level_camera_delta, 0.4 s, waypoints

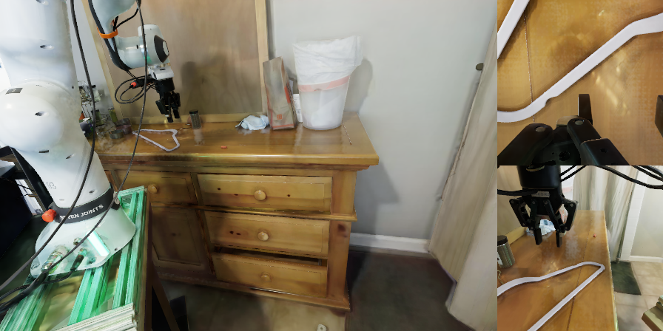R -350 253 1017, 2 100 4, 28 -4 96, 47. Camera 348, -5 45 89, 99 11 0

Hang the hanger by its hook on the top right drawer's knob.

R439534589496530502501
